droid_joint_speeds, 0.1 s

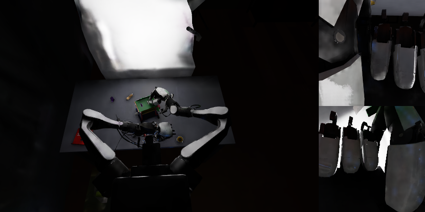R joints -31 -67 56 -125 -38 114, 454 -4 144, 1 97 -25, -100 1 1, 0, tips 40 85 66, 40 60 72, 24 76 9, 40 74 -4, 55 73 -17. L joints 33 -86 44 -77 -11 158, 208 -94 40, -56 -17 -81, 30 -95 0, 9, tips 33 -88 69, 32 -52 72, 19 -71 12, 33 -72 -1, 47 -71 -13. Camera -169 -33 1194, 48 -3 -88, -4 -100 1

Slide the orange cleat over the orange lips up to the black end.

[-0.03, -0.01, 0.00, -0.06, -0.05, 0.06, 1.00, 0.000, 0.000, 0.000, 0.000, 0.000, 0.000, 0.000, 0.000, 0.000, 0.000, 0.000, 0.000, 0.000, 0.000, 0.000, -0.11, 0.34, -0.13, -0.33, 0.30, 0.22, 1.00, 0.000, 0.000, 0.000, 0.000, 0.000, 0.000, 0.000, 0.000, 0.000, 0.000, 0.000, 0.000, 0.000, 0.000, 0.000]
